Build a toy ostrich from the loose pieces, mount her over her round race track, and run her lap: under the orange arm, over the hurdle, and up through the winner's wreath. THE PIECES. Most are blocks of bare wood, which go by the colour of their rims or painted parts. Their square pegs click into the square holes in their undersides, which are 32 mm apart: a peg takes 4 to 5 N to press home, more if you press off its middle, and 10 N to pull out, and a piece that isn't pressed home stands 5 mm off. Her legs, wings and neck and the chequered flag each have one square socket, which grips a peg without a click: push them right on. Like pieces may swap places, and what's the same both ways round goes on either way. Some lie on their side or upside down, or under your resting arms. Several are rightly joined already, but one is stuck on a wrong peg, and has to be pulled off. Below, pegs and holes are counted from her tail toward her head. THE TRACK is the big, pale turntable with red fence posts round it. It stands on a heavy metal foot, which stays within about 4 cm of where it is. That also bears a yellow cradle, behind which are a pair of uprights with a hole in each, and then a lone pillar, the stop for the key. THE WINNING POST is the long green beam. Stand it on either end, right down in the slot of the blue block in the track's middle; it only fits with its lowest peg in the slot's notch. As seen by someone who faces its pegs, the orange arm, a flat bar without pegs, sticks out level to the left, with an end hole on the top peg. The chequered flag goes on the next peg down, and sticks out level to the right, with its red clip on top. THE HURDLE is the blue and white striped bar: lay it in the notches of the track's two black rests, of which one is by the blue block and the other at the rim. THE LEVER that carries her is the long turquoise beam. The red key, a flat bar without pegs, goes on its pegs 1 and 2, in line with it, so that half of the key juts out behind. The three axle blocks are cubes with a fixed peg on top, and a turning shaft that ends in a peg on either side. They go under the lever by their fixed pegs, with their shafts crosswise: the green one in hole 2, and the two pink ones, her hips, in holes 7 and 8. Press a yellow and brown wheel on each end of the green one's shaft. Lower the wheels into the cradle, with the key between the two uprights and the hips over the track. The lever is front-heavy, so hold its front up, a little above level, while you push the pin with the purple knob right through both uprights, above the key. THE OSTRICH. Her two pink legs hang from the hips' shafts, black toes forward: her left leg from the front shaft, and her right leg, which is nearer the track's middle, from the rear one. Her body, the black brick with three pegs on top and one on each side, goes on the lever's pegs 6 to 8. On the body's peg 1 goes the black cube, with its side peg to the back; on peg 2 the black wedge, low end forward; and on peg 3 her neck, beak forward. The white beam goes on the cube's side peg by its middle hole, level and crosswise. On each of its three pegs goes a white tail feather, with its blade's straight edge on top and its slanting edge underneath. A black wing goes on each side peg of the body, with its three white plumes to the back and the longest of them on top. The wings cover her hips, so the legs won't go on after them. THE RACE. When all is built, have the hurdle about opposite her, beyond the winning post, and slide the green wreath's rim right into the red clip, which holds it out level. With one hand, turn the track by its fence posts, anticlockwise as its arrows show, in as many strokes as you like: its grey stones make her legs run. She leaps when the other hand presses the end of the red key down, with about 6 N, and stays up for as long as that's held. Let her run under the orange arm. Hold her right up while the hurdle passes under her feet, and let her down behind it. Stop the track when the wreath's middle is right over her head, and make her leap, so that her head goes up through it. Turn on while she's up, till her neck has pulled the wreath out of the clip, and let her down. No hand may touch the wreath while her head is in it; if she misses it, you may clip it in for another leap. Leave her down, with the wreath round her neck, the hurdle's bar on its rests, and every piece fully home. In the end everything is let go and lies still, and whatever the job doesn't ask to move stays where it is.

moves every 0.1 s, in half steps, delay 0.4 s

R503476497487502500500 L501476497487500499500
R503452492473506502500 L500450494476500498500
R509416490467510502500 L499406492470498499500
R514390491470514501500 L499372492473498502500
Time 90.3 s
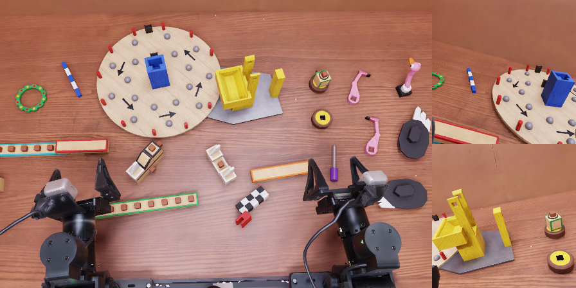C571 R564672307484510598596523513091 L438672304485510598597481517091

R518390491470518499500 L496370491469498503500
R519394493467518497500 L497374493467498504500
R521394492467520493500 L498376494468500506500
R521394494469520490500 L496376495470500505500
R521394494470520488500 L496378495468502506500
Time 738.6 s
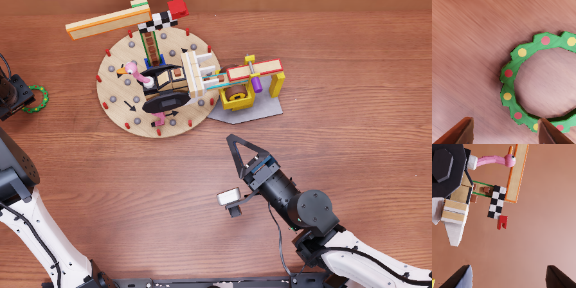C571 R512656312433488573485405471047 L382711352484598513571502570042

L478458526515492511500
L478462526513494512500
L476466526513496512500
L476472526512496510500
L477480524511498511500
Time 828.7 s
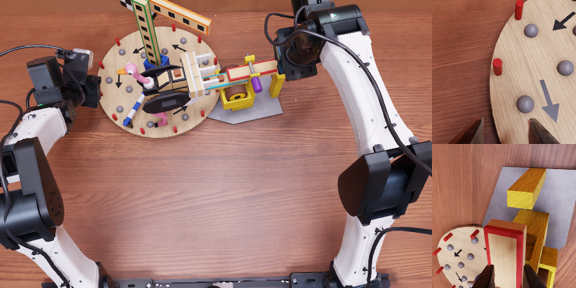C571 R540673362483594530522534408018 L428700373515565575598501480030

L522522571500520496500
L524524564500518496500
L534532562499518496500
L550536565497520497500
L552536559497518497500
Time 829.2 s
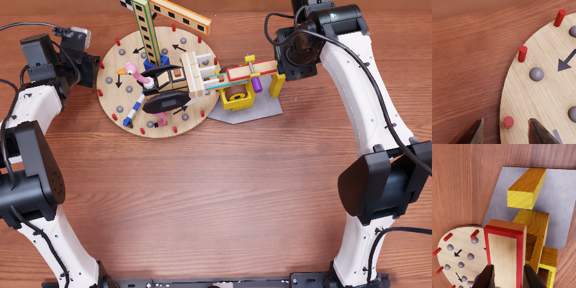C571 R540673362483594530522534408018 L428699386522563575596500472030

L551540549497516497500
L544540543497514497500
L538542539497512497500
L535542530495510498500
L536544523495508498500
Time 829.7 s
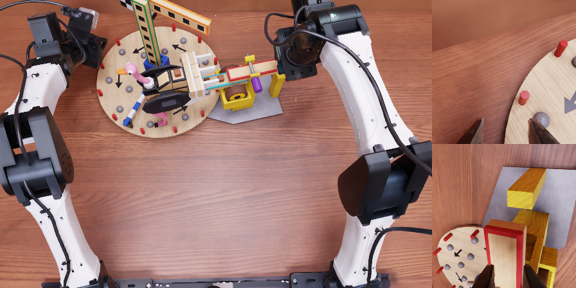C571 R540673362483594530522534408018 L433700399528562573594500465030

L535542519495508498500
L532544516495506498500
L526544514493504498500
L518536508493502498500
L510526503
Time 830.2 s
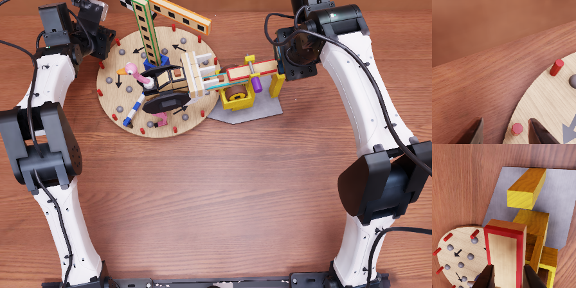C571 R540673362483594530522534408018 L437700404530562573592501462030

L507526502
L505526502
L506524504
L506524504
L506524504
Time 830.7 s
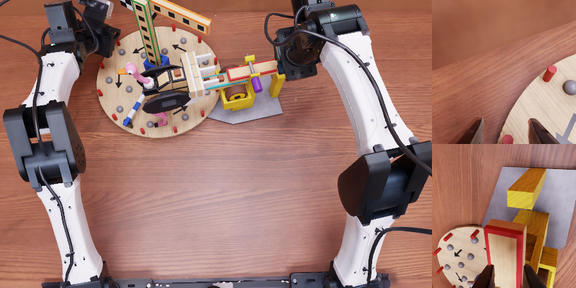C571 R540673362483594530522534408018 L439701404531562572592500461030

L506524504
L506524504
L506526504
L506528500
L506522500
L506514500
L506512500
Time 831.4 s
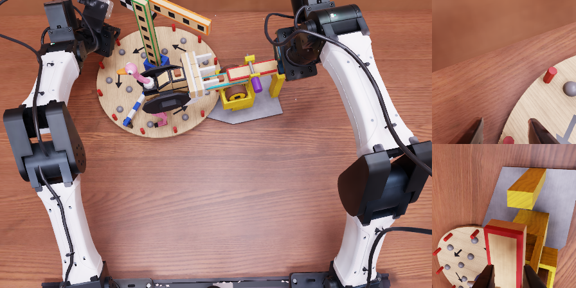C571 R540673362483594530522534408018 L439701405531562572592500461030

L506512500
L506512500
L506512500
L506512500
L504512500
L504510500
L502508499
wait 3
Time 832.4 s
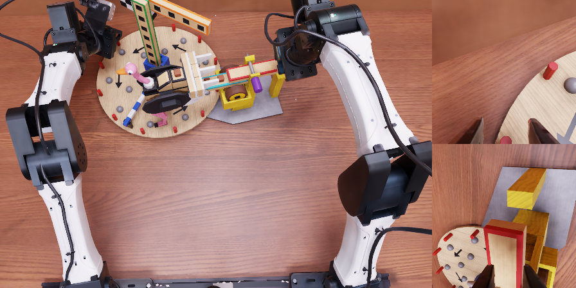C571 R540673362483594530522534408018 L439704405531563571592499460030

L500514500496500501500
L500524500493500503500
L500530500491500504500
L500524500495500504500
L499516503498500505500
L497512503496502506500
L497516503496502506500
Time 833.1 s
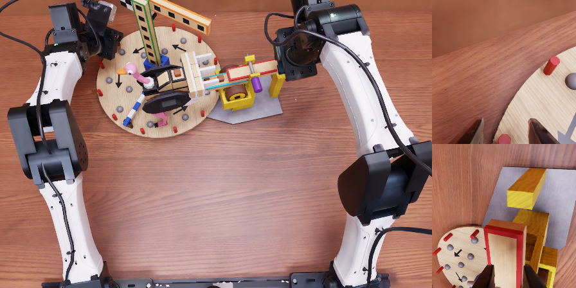C571 R540673362483594530522534408018 L440707404531566568592497461030

L499518503496502506500
L500518500496502506500
L501512502
L499504503
hold
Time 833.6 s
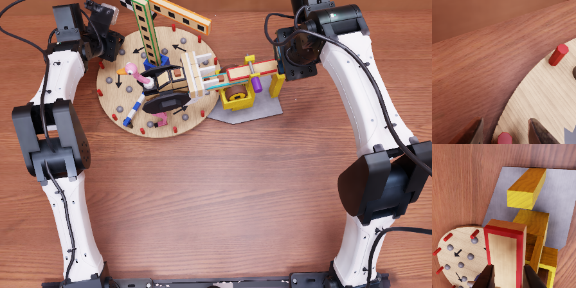C571 R540673362483594530522534408018 L439710404530569566592497461030

hold
hold
hold
L498502501501502502495
L498504501501500502495
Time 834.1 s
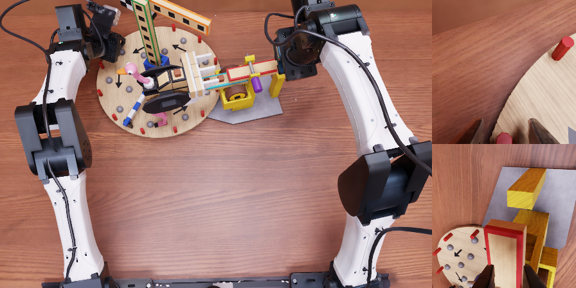C571 R540673362483594530522533408018 L440712404529570565592498461030

L498502501500500500494
L499500498500500500494
L500498500500500500494
L500498500500500500494
L500498500500500500494
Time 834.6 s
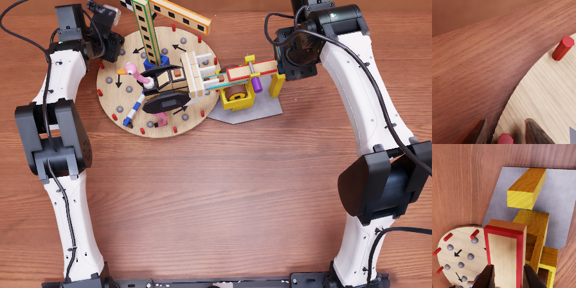C571 R540673362483594530522533408018 L439711405529570565592499460024

L500498500500500500494
L500498500500500500495
L500498500500500500495
L500498500500500500495
L500498500502500499495
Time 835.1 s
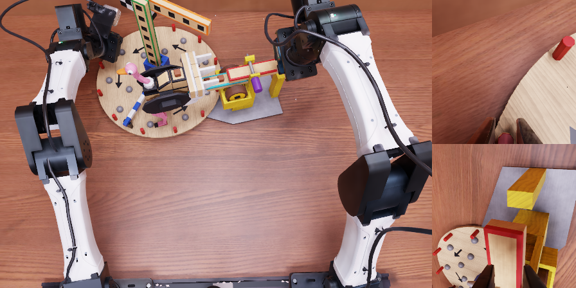C571 R540673362483594530522533408018 L439712405529571565592499460012

L498498501502500499495
R492514501 L500498500500500500495
R484530502 L500498500500500500507
R490534502
R499530498
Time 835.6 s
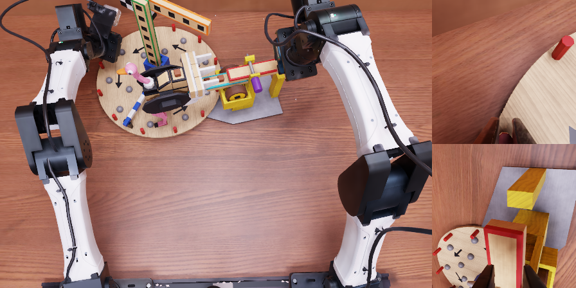C571 R540673362483594530522533408018 L439712404529571565592499460010

R500536496496500500500
R504548494492500497500
R505556492490500497500
R508574486486498497500
R504582482484498497500
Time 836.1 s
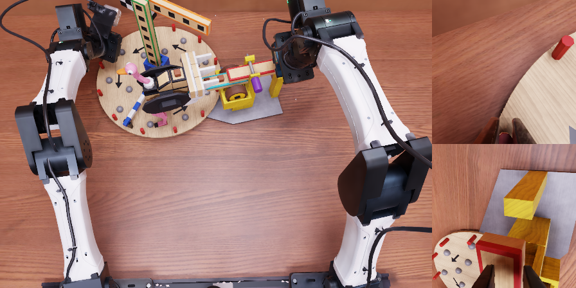C571 R540679363483594530522533408018 L439712404529571565592499460010

R500584478482496498500
R497582475482494498500
R495582474480494499500
R492572473480494499500
R492572473480494499500
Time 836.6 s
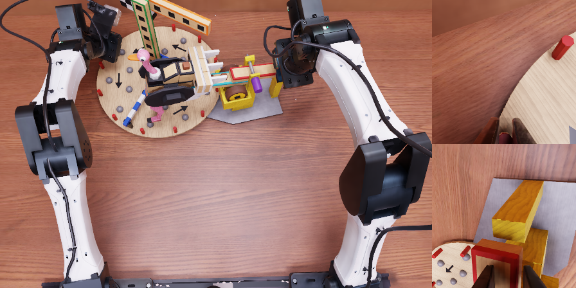C571 R541685363483594530521533408018 L439712404529571565592499460010

R496548482487494499500
R498524490493496498500
R498526490493496498500
R498526490493496498500
R498526490493496498500
